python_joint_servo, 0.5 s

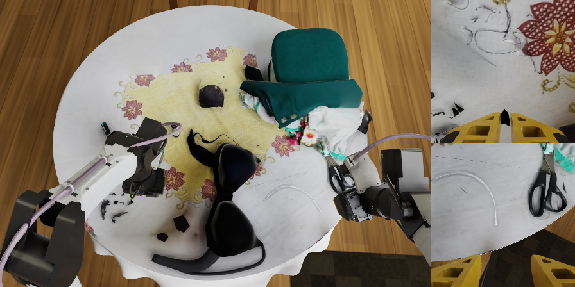R joints 4 74 59 -53 -8 -20, 286 -263 153, 36 18 -92, 43 -90 0, 39. L joints -18 107 72 -56 0 -15, 314 210 45, -1 0 -100, -5 -100 0, 6. Camera 32 34 904, 45 1 -90, 5 -100 1
right.servo_j([0.078, 1.285, 1.029, -0.927, -0.144, -0.342])
right.gripper.move(0.039)
left.servo_j([-0.307, 1.870, 1.255, -0.974, 0.009, -0.254])
left.gripper.move(0.006)

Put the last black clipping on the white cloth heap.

left.servo_j([-0.147, 1.797, 1.136, -0.925, 0.013, -0.850])
left.gripper.move(0.005)
